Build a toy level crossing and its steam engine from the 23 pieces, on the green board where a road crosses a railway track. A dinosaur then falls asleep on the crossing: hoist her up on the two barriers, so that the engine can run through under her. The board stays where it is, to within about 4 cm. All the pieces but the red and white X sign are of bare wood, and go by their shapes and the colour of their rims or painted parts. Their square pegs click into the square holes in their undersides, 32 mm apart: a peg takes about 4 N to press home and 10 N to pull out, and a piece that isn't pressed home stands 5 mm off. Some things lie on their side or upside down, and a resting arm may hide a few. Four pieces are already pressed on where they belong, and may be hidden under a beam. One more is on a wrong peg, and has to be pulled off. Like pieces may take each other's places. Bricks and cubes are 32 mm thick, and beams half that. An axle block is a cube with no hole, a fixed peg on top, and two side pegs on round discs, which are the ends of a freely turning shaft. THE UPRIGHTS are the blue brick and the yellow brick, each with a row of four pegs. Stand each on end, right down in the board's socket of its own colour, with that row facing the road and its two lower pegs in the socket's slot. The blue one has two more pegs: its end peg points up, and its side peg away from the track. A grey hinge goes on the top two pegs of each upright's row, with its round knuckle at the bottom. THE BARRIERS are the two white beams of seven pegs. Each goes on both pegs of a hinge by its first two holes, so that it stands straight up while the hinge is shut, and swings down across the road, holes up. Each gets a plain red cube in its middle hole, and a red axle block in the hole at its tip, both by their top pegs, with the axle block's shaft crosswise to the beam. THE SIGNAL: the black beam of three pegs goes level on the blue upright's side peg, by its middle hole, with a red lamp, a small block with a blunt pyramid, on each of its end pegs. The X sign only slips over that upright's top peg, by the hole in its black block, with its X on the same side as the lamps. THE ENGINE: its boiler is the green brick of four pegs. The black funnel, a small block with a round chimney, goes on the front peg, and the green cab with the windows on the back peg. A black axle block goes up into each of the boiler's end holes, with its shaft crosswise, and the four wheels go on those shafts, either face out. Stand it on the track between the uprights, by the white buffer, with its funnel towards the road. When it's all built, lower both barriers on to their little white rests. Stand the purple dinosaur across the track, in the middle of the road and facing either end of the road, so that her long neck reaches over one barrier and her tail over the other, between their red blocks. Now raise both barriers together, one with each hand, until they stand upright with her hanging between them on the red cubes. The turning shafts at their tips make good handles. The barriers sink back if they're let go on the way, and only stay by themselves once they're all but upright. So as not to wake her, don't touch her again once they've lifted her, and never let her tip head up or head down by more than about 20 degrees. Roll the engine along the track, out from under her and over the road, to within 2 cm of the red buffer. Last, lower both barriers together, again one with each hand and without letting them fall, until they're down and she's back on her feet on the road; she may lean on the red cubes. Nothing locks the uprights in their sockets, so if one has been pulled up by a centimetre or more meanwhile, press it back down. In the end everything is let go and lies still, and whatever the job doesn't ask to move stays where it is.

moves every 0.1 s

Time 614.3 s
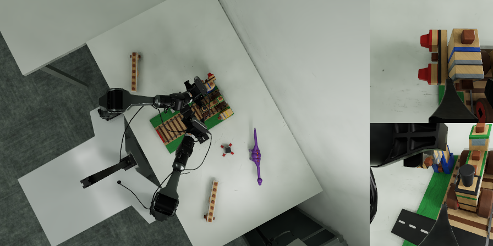C588 R518803271532559575577530444054 L520800304553576538556502417039

R527507474483505516500 L499496499
R528507471483506516500 L500498499
R528507469483507515500
R518506477488506511500
R518509475488507509500
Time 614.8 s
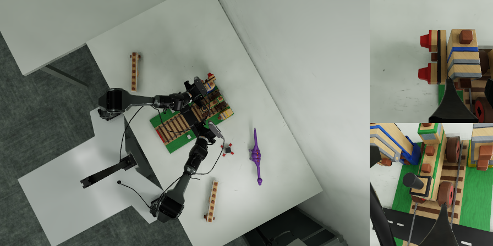C588 R530805261526577559565531431054 L520799303553576538556503417039

R521510472486508508500
R519508476488507507500
R522507472487508507500
R523508469487509507500
R519507472488509507500
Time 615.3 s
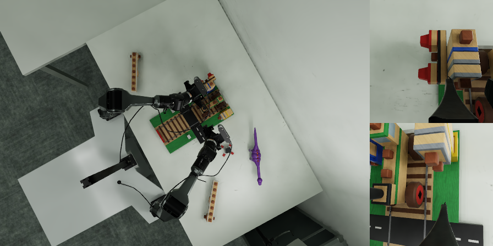C588 R539807251524587543554525420054 L520799303553576538556503417039

R520507470488510506500
R521507467487511506500
R518506471489510505500
R520507468488511506500
R521508466487513506500
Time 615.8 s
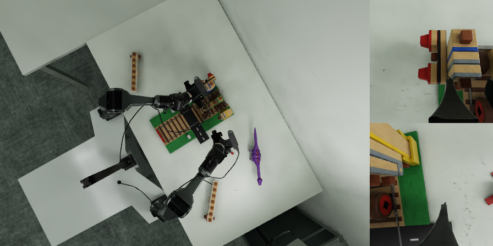C588 R548808240524593527541515410054 L520799303553576538556503417039

R517507470489511505500
R515509471489511505500
R513510474490509504500
R512510475491509504500
R510509477492508504500
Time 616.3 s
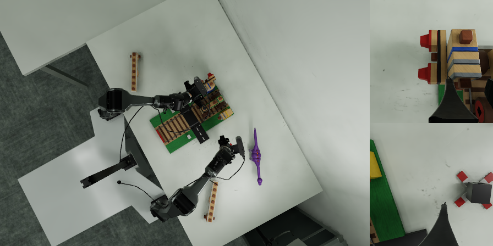C588 R556812230522597512527506404054 L520799303553576538556503417039

R505506484494505503500
R503507489496503502500
R502509492497502502500
R502510493497502502500
R502511493497502502500
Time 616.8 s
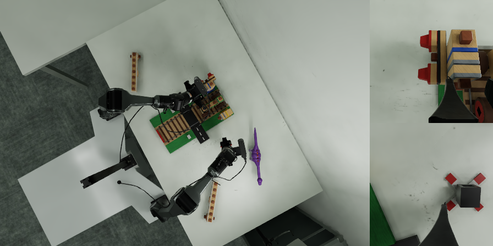C588 R558815227521598507523502403054 L520799303553576538556503417039

R502510494497502501500
R502509495497502501500
R503509495
R502506496
R501503497
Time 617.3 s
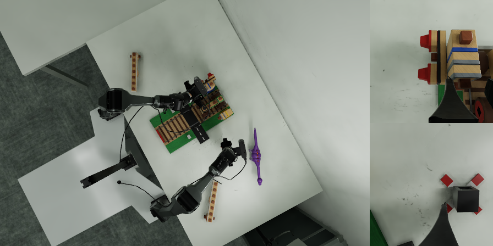C588 R558818225520598505522500402054 L520799303553576538556503417039

R501501498
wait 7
R502509499 L499488496499501499500
R504517499 L499476491499502498500
R505523499 L501473478496506494500
R504525499 L503475466494509491500
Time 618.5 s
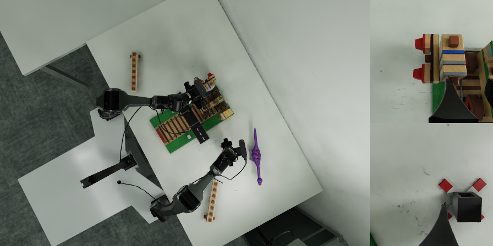C588 R560823225520598504521500402054 L520793299557575535553498415039

R502517499 L503486473495507493500
R502513500 L505494469493508492483
R502511501 L506500464491510491483
R502510500 L505500466492509491491
R501510500 L506500462490510489500
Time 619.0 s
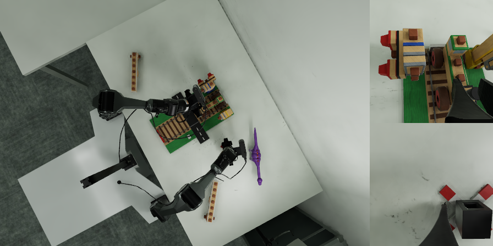C588 R561828225520598504521500402054 L522791287567571521543485411023

R501510500 L505500459489511488500
R500508500 L504500467490508490500
R500505499 L503499463488508489500
R499503499 L502499460486508487500
L501498469488506490500
